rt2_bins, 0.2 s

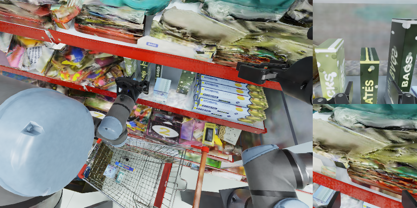R 372 -307 412, 84 0 -54, 2 -100 2, 88. L 583 -9 150, 92 -36 -18, -37 -93 0, 57. Camera 130 -12 655, 50 -10 -86, -11 -99 5

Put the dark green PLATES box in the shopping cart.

0 128 128 128 128 128 128 0 133 126 127 128 128 128 87
